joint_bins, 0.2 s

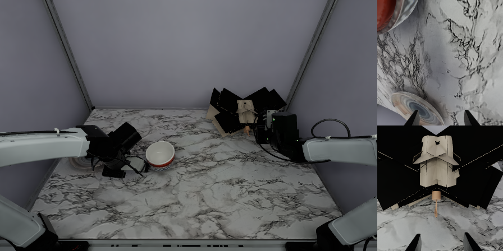R joints 19 86 41 15 16 9, 415 -308 138, 89 2 -46, 2 -100 0, 44. L joints -42 85 54 -46 -21 55, 259 248 84, 41 11 -90, -91 9 -41, 47. Camera -173 5 657, 76 -1 -65, 0 -100 1

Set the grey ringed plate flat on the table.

128 128 128 128 128 128 122 132 115 106 146 115 120 126
